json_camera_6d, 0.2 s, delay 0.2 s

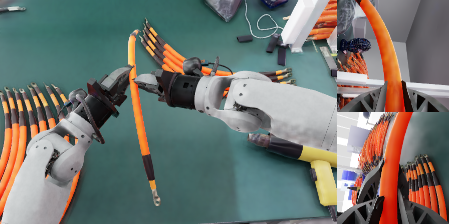R -74 -70 676, -87 -19 45, 36 37 86, 18. L -91 -100 696, 58 -75 31, -17 -48 -86, 17. Camera 804, 0 -50 -86
{"right": {"position": [-0.074, -0.070, 0.676], "rotation": [0.327, -0.911, 0.252, 0.357, 0.366, 0.859], "gripper": 0.018}, "left": {"position": [-0.091, -0.100, 0.696], "rotation": [-0.796, -0.448, 0.406, -0.169, -0.480, -0.861], "gripper": 0.017}}

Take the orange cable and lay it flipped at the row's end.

{"right": {"position": [-0.074, -0.070, 0.676], "rotation": [0.326, -0.911, 0.253, 0.357, 0.366, 0.859], "gripper": 0.031}, "left": {"position": [-0.091, -0.100, 0.696], "rotation": [-0.796, -0.448, 0.406, -0.169, -0.480, -0.861], "gripper": 0.000}}
